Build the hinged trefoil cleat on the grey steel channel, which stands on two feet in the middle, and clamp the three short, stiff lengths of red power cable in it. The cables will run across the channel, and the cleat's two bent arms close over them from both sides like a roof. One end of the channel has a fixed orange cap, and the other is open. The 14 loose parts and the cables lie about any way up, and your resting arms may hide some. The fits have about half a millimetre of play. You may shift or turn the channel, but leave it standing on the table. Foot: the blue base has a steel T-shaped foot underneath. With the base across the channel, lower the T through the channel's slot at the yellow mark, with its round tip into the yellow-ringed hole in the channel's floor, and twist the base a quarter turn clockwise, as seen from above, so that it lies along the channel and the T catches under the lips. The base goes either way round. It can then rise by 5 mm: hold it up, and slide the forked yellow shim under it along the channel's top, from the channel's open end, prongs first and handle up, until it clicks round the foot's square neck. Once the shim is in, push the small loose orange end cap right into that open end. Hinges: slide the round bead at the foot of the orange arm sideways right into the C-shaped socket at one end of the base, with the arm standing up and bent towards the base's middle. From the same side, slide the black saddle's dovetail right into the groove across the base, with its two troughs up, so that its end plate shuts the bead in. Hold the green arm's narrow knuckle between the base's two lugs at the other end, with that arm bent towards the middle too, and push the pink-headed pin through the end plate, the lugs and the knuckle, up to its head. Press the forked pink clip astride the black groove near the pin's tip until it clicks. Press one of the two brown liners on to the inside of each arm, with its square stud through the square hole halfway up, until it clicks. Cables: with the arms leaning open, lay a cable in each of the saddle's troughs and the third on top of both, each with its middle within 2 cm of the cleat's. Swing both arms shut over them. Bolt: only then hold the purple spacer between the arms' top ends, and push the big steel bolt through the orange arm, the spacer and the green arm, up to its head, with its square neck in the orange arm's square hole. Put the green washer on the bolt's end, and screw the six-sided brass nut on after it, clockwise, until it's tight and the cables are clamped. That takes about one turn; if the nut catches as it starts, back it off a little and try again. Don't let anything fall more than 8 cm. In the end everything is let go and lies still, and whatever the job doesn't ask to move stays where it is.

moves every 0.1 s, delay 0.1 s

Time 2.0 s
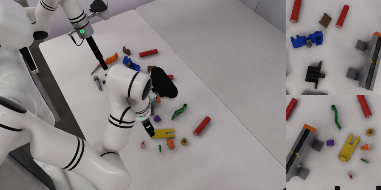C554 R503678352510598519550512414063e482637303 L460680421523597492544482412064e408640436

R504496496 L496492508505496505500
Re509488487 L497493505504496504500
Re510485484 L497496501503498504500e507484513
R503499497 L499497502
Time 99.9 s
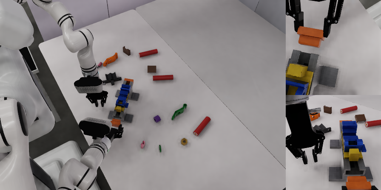C554 R473715373518560578598499479040e445638264 L453725401506598483400506502019e416621450

hold
hold
hold
R500501503500501502490
R501501506
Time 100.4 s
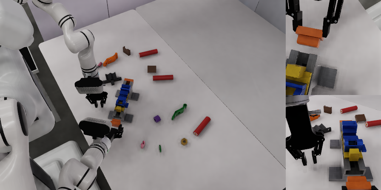C554 R474716373518561578598500478040e446639264 L453726401505598483400506502019e416621450

R500500507501500502490
R500500506
R501500505
R501501505
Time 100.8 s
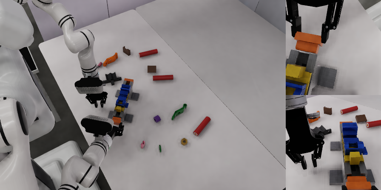C554 R474715376517560578598501478040e447640265 L453726401505598483400506502019e415621450

R501501505
R500500503
hold
hold
